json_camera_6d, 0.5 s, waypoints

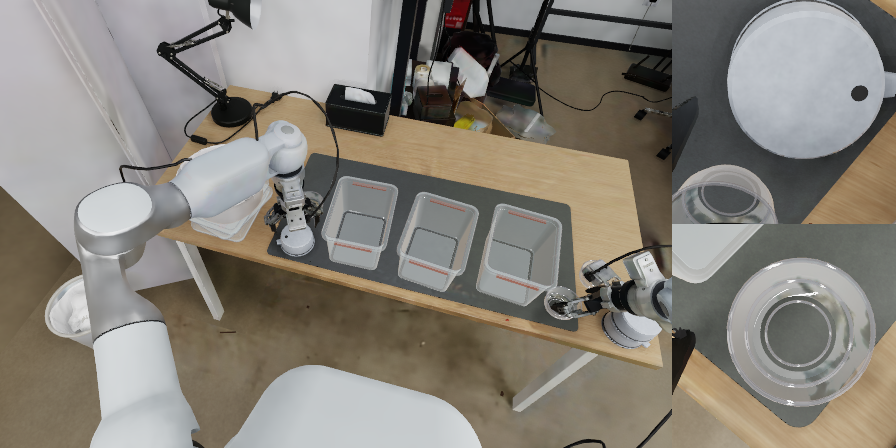R 546 178 936, -16 20 97, 92 -33 22, 101. L -105 18 1055, 1 58 82, -97 20 -13, 101. Camera 924, -1 -58 -81
{"right": {"position": [0.546, 0.178, 0.936], "rotation": [-0.367, -0.921, 0.132, 0.916, -0.333, 0.222], "gripper": 0.101}, "left": {"position": [-0.105, 0.018, 1.055], "rotation": [0.236, 0.792, -0.563, -0.972, 0.196, -0.132], "gripper": 0.101}}

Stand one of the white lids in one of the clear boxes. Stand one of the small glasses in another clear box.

{"right": {"position": [0.544, 0.189, 0.962], "rotation": [-0.368, -0.920, 0.137, 0.916, -0.333, 0.225], "gripper": 0.061}, "left": {"position": [-0.105, 0.034, 1.075], "rotation": [0.235, 0.787, -0.570, -0.972, 0.195, -0.132], "gripper": 0.050}}
